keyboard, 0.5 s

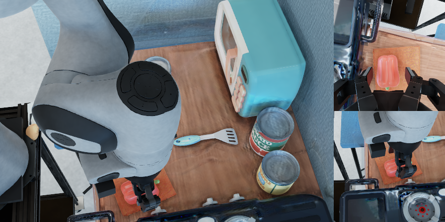R -53 735 265, -10 100 2, -35 -5 94, 58. Camera 790, 0 87 49, 100 0 0

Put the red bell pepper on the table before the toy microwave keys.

> a3 f31 w1 x4
